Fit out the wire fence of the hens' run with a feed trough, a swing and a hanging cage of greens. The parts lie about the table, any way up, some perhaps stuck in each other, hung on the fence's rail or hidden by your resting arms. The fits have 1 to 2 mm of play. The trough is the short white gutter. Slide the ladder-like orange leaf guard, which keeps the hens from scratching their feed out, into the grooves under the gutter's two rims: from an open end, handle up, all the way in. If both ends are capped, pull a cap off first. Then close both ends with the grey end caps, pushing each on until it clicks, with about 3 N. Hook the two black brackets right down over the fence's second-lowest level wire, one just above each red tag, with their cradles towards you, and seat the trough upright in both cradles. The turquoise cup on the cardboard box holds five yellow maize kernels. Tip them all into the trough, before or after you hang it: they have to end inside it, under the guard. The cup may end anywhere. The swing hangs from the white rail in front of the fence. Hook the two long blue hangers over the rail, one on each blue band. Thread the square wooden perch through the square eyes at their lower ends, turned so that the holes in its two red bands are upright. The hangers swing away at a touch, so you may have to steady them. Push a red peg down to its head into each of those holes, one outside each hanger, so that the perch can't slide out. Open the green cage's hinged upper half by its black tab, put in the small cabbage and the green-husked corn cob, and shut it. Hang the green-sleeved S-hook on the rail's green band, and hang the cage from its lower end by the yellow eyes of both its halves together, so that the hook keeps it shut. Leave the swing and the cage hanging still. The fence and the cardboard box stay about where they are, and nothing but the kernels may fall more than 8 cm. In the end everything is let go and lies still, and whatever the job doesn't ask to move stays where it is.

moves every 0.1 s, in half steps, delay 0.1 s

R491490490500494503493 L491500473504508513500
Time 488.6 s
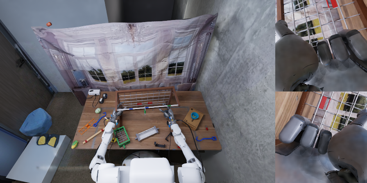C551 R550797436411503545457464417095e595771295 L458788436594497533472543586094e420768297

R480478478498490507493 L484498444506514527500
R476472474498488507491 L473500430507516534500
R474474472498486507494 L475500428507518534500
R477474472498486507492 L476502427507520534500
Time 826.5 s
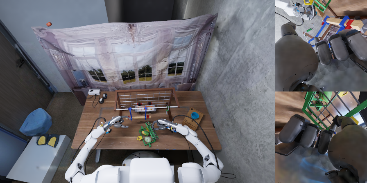C551 R526800382432567472540501408008e618753296 L470772380585550481521500598062e393748279

R459506473514498465494
R460508474514498465494
R461512473513498464494
R463514474511498465494
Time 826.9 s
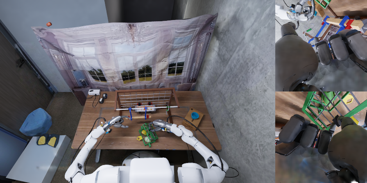C551 R519801379452585480540501408008e622749294 L470772380585550481521500598062e393748279

R463518474511498465494
R463520477511498465494
R466524477511498465494
R466526477513500467494
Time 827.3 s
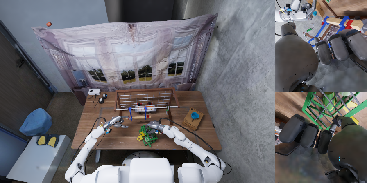C551 R512805376476596490541501409008e619752296 L470772380585550481521500598062e393748279

R467528479513500467494
R466530477510498466494
R470530479510498469494
R474526481507498475494
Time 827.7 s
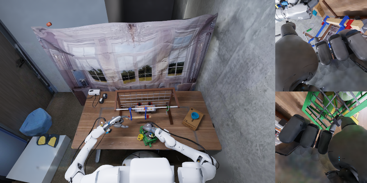C551 R507810374501600501540500408008e610759301 L470772380585550481521500598062e393748279

R477522483505498479494
R485514489502498490494
R489512491502498493494
R493514495505500487494
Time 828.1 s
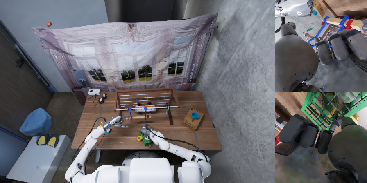C551 R504814372513599505540499408008e603763304 L470772380585550482521500598062e393748279

R492516494503500486494
R490514495505498487494
R490514495505498487494
R493512495502500490494
